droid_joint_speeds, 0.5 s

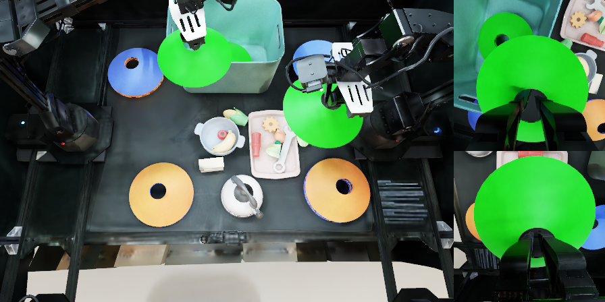R joints 7 -23 14 0 92 3, -35 -217 272, -1 12 -99, 100 8 0, 5. L joints 20 7 -18 -1 94 1, 131 88 272, 4 -11 -99, -96 -29 -1, 13. Camera -318 18 814, 31 -1 -95, -1 -100 1

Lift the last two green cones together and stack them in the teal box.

[-0.14, 0.05, -0.04, 0.02, -0.01, -0.05, 0.28, 0.20, 0.31, -0.43, 0.00, 0.12, -0.03, 0.29]
